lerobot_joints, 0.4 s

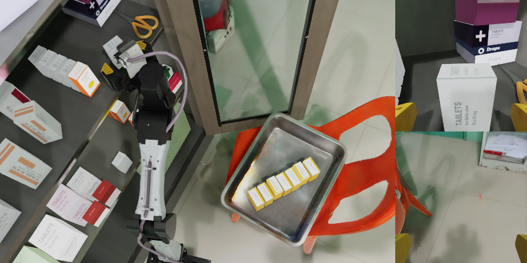R joints -63 92 96 -60 -48 -49, 279 -503 320, 84 1 -55, 2 -100 1, 94. L joints 7 103 124 -25 -47 -2, 451 409 523, 58 81 -4, 81 -58 -2, 81. Camera -3 -1 1289, 35 20 -92, 23 -96 -12
{"right_j1.pos": -63.0, "right_j2.pos": 91.6, "right_j3.pos": 95.6, "right_j4.pos": -60.4, "right_j5.pos": -48.3, "right_j6.pos": -48.9, "right_grip.pos": 100, "left_j1.pos": 7.4, "left_j2.pos": 102.6, "left_j3.pos": 123.8, "left_j4.pos": -25.3, "left_j5.pos": -46.9, "left_j6.pos": -1.8, "left_grip.pos": 86}

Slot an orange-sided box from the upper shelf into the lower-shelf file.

{"right_j1.pos": -63.0, "right_j2.pos": 91.6, "right_j3.pos": 95.6, "right_j4.pos": -60.4, "right_j5.pos": -48.3, "right_j6.pos": -48.9, "right_grip.pos": 100, "left_j1.pos": 1.9, "left_j2.pos": 93.2, "left_j3.pos": 114.2, "left_j4.pos": -26.3, "left_j5.pos": -62.9, "left_j6.pos": -4.4, "left_grip.pos": 87}
